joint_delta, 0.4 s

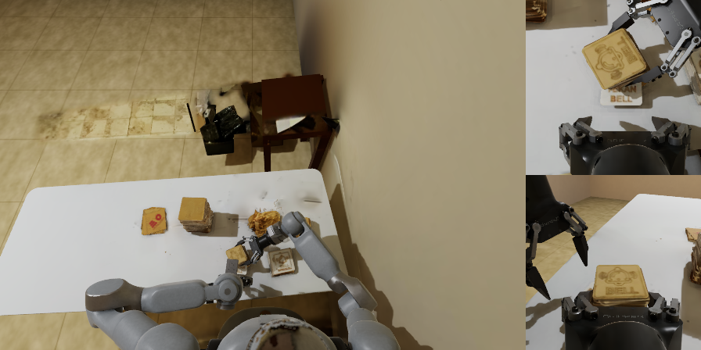R joints -43 78 -11 75 -6 -2 -79, 341 127 57, -32 81 -50, 93 36 0, 79. L joints 31 -36 54 -133 -116 11 -81, 254 128 53, 26 -3 -97, -10 -100 0, 92. Camera 75 38 1274, 48 -2 -88, -2 -100 1

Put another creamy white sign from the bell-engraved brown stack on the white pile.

R544481449485553500528459 L500500500500500500500499
